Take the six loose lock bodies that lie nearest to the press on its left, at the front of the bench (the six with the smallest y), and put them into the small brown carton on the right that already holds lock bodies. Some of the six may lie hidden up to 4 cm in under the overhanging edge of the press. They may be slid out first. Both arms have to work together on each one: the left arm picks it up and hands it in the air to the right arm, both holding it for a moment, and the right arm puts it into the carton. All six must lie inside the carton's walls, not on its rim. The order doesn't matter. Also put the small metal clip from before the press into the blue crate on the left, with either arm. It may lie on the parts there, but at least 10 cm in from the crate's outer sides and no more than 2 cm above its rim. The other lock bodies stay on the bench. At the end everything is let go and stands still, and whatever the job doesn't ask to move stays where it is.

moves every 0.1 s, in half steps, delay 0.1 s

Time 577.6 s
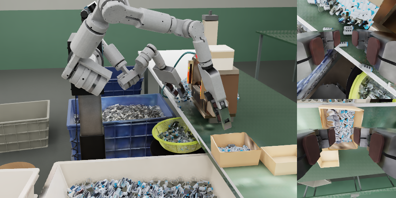C520 R587653578534593513485491598053e474528541 L554684759541579546573502432040e482650765

hold
hold
L500500500500500500507
hold
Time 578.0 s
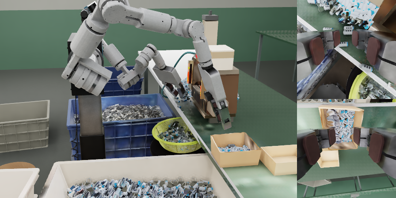C520 R587653578534593513485491598051e474528541 L554684759541579546573502432040e482650765

hold
hold
L500500500500500500505
hold
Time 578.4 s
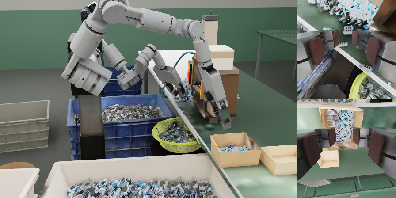C520 R587653578534593513485491598052e474528541 L554684759541579546573502432040e482650765

hold
L500500500500500500506
hold
hold
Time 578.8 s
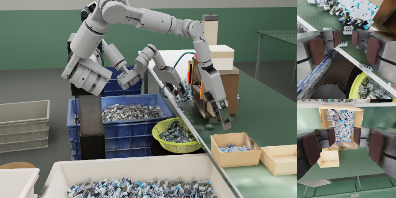C520 R587653578534593513485491598053e474528541 L554684759541579546573502432038e482650765

hold
L500500502500500500508
hold
hold
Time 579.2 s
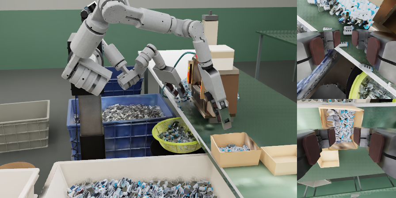C520 R587653578534593513485491598052e474528541 L554684759541579546573502432037e482650765

hold
L500500500500500500506
hold
hold
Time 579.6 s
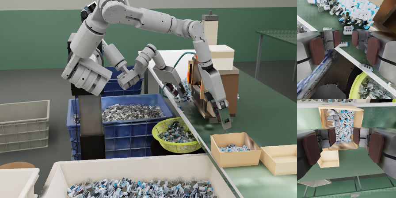C520 R587653578534593513485491598051e474528541 L554684759541579546573502432037e482650765

hold
L500500500500500500508
hold
hold
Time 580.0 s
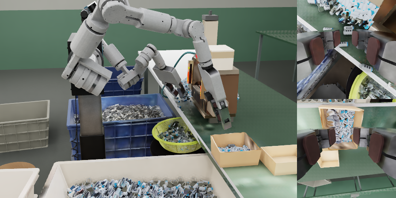C520 R587653578534593513485491598052e474528541 L554684759541579546573502432037e482650765

hold
L500500500500500500505
hold
hold
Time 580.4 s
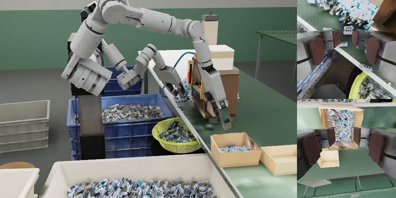C520 R587653578534593513485491598053e474528541 L554684759541579546573502432037e482650765

hold
L500500500500500500507
hold
hold
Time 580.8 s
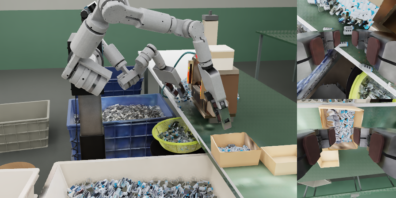C520 R587653578534593513485491598051e474528541 L554684759541579546573502432036e482650765

hold
L500500500500500500505
hold
hold
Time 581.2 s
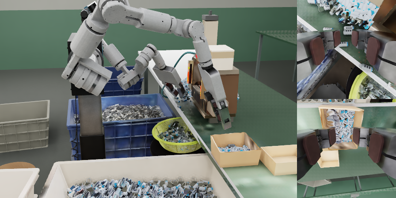C520 R587653578534593513485491598052e474528541 L554684759541579546573502432036e482650765

L500500500500500500505
L500500500500500500507
hold
hold
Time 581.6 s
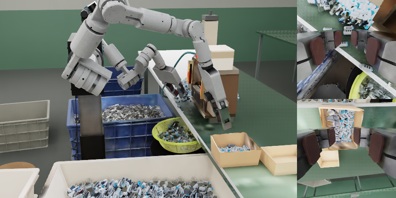C520 R587653578534593513485491598053e474528541 L554684759541579546573502432033e482650765

L500500500500502500509e500500500
L500500500501508506500e502498502
L500502502504514513500e505492505
L500500502506520515500e508490511
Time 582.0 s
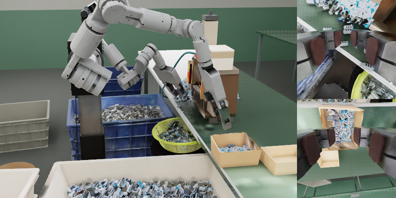C520 R587653578534593513485491598052e474528541 L554684759540580545570505428034e482650766

L501500504505528519506e510490516
L501498504505534523500e512488518
L499496504507536523500e512486518
L502492502507540523500e514484518
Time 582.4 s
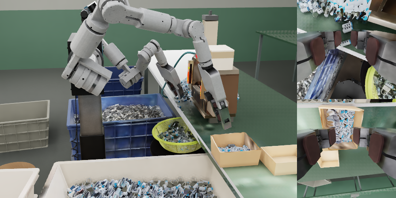C520 R587653578534593513485491598051e474528541 L554684760536584540550519415033e484647768

L502492500505542523506e513482520
L500490500505544523500e513482520
L500486500505546521500e513482520
L500484498503544519500e511482520
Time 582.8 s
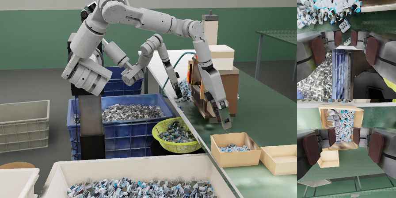C520 R587653578534593513485491598052e474528541 L553683759533589532514529405032e487643772

L501484496502542516509e511482520
L501484496502540512500e510484518
L500484498503534510500e508488515
L500486498501528508506e506488511
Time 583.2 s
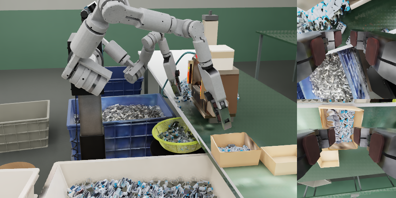C520 R587653578534593513485491598053e474528541 L553680758530592524480531407035e489640776

L502488498499520506500e505492509
L500494498500512502500e503494505
Le502498502
L500500500500500500505
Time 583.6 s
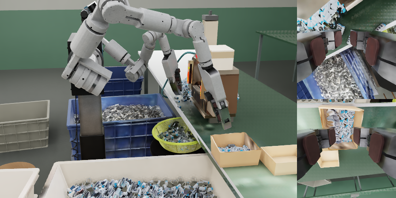C520 R587653578534593513485491598051e474528541 L553678758530593520468530410034e490638778

hold
hold
hold
L500500500500500500505
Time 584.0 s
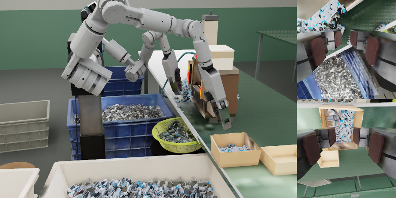C520 R587653578534593513485491598052e474528541 L553678758530593520468530410034e490638778

hold
hold
hold
L500500500500500500506
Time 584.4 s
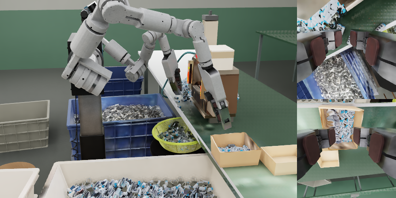C520 R587653578534593513485491598053e474528541 L553678758530593520468530410034e490638778

hold
hold
hold
L500500500500500500507
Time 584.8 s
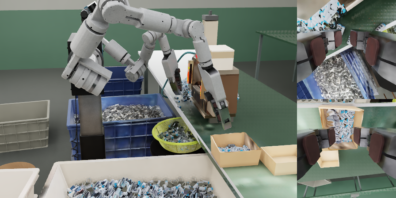C520 R587653578534593513485491598052e474528541 L553678758530593520468530410035e490638778

hold
hold
hold
L500500500500500500508
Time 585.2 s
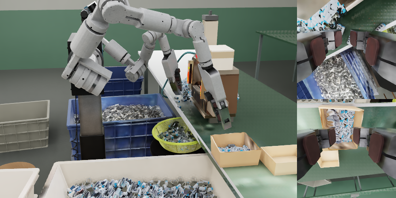C520 R587653578534593513485491598051e474528541 L553678758530593520468530410036e490638778

hold
hold
hold
L500500500500500500505
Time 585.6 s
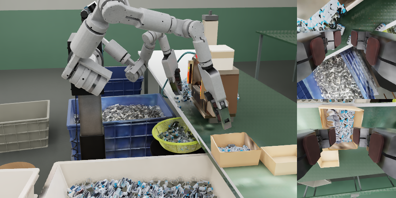C520 R587653578534593513485491598052e474528541 L553678758530593520468530410038e490638778

hold
hold
L500500500500500500507
hold
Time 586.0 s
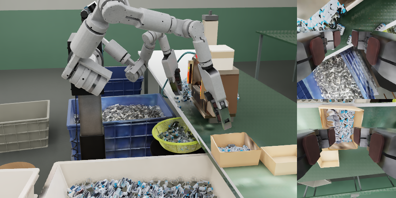C520 R587653578534593513485491598053e474528541 L553678758530593520468530410039e490638778

hold
hold
L500500502500500500508
hold
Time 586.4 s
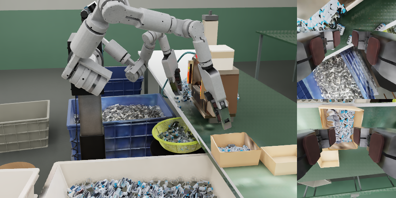C520 R587653578534593513485491598051e474528541 L553678758530593520468530410040e490638778

hold
L500500500500500500505
L500500500500500500506
hold
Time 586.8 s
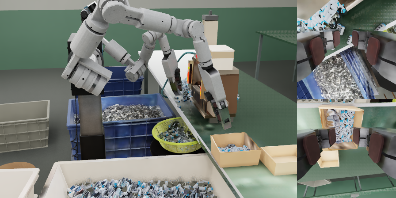C520 R587653578534593513485491598052e474528541 L553678758530593520468530410040e490638778

hold
L500500500500500500505
hold
hold
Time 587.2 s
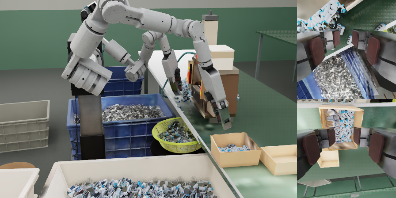C520 R587653578534593513485491598053e474528541 L553678758530593520468530410038e490638778

hold
L500500500500500500508
hold
hold
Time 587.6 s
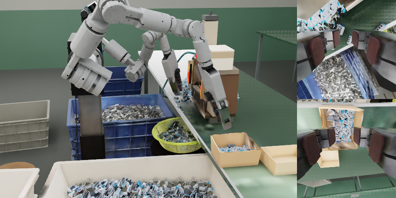C520 R587653578534593513485491598052e474528541 L553678758530593520468530410038e490638778

hold
L500502500500504502507e500500502
L496508499495512505500e497506508
L494516501486520510500e492516515
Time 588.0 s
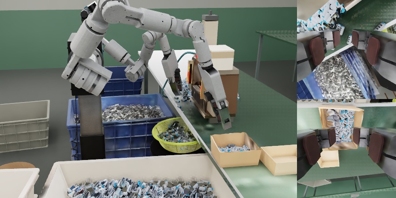C520 R587653578534593513485491598051e474528541 L553678758530594519465529411038e490639778

L492520501482528512500e489522519
L493518503480530509508e487524522
L495514505481530505500e487524522
L497510508482528501500e485524520
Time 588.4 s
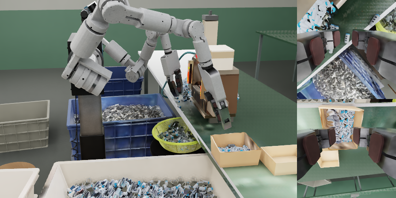C520 R587653578534593513485491598052e474528541 L552681758525597501445515418037e488642782

L497508506486522500500e488520514
L499504504490512501507e493512509
Le497504504
hold
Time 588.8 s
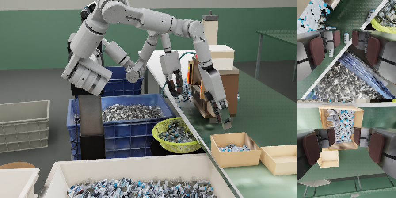C520 R587653578534593513485491598053e474528541 L552682759524596489434508425036e486646785

hold
L500500500500500500506
hold
hold
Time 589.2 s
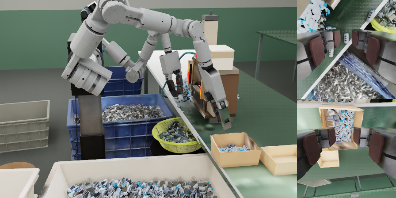C520 R587653578534593513485491598051e474528541 L552682759524596489434507425036e486646785

L500500500500502500505
L498502500500500500506
hold
hold
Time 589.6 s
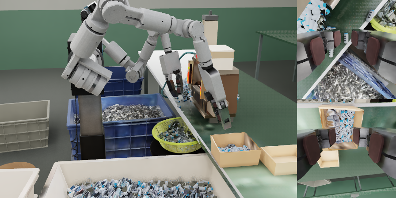C520 R587653578534593513485491598052e474528541 L552683759524596488434507426035e486646785

L500500500500500500506
hold
hold
hold
